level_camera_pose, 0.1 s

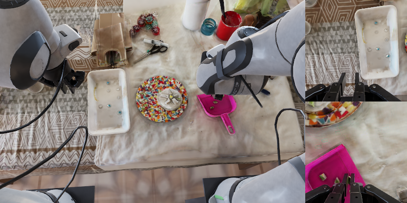R 261 834 412, -1 100 1, 22 0 98, 8. L -244 657 334, 0 100 0, 100 0 1, 21. Camera 863, 2 91 41, 100 -2 0
R565708353499600501522500598008 L439664334500600500600500501021

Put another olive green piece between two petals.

R565701352499600499525501597000 L439664333499600500600501501021
